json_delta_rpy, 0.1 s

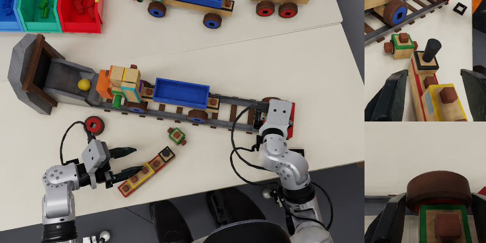R 321 -203 47, 79 -32 -52, -33 -94 8, 51. L 239 153 103, 16 -93 -34, -91 -27 31, 43. Camera 138 62 822, 23 -4 -97, -17 -98 0

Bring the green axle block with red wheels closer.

{"right": {"position": {"x": 0.4, "y": 0.1, "z": -2.6}, "grip": 0.13}}
